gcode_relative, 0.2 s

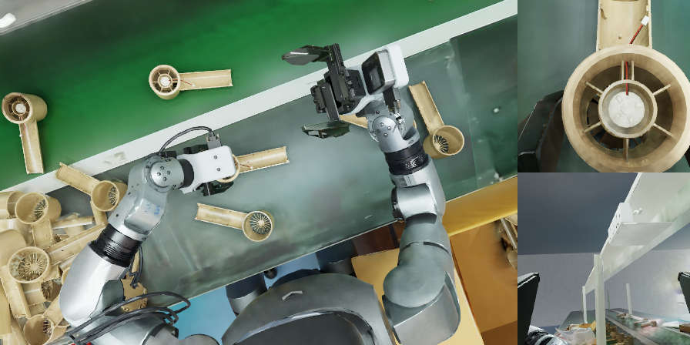R 292 -86 299, 10 74 66, 100 -7 -7, 80. L 248 47 37, -11 -58 -81, -99 11 5, 58. Camera 222 -10 699, -1 0 -100, -33 -94 0

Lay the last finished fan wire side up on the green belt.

T1 G91 G1 X0.0 Y0.0 Z0.0 A0.0 B0.0 C0.0 S80.0
T2 G91 G1 X1.6 Y-0.6 Z2.1 A0.0 B-0.3 C-0.1 S36.6
